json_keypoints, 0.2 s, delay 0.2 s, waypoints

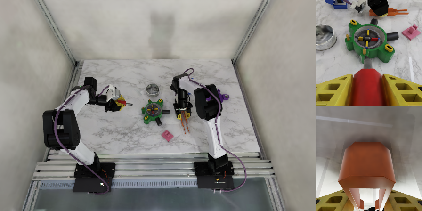R 289 -169 16, -49 -9 -86, 15 -99 2, 30. L 312 168 149, 12 -87 -48, -99 -14 1, 30. Camera -171 -4 943, 51 -2 -86, -1 -100 1
{"right": {"points": [348.4, -158.5, 119.4, 285.3, -144.7, 15.2, 292.9, -194.1, 16.0]}, "left": {"points": [297.7, 272.3, 206.1, 287.3, 164.3, 149.2, 336.5, 171.3, 148.6]}}

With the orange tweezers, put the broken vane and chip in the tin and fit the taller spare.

{"right": {"points": [344.7, -157.8, 128.2, 280.2, -143.4, 25.2, 287.5, -190.9, 25.2]}, "left": {"points": [296.8, 271.8, 206.6, 301.1, 166.1, 149.1, 320.9, 169.0, 148.8]}}
